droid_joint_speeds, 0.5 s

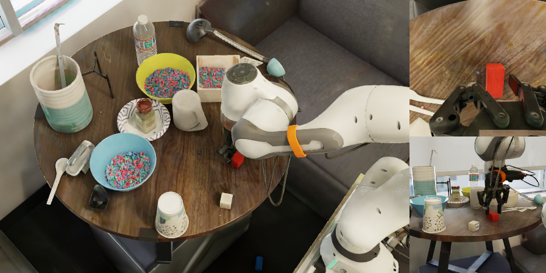R joints 2 -27 5 -151 2 124 8, 375 46 34, -1 0 -100, 4 100 0, 54. Camera -8 696 1284, 33 -43 -84, -79 -61 1

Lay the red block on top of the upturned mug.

[0.00, 0.00, 0.00, 0.00, 0.00, 0.00, 0.00, 0.38]
